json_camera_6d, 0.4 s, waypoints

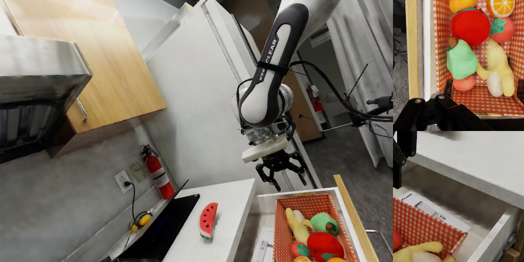R 305 178 514, 48 87 -7, -71 44 54, 72. Camera 565, -44 -90 -7
{"arm": {"position": [0.305, 0.178, 0.514], "rotation": [-0.505, 0.209, -0.837, -0.714, 0.443, 0.542], "gripper": 0.072}}

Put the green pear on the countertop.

{"arm": {"position": [0.376, 0.270, 0.513], "rotation": [-0.464, 0.291, -0.836, -0.616, 0.572, 0.541], "gripper": 0.072}}
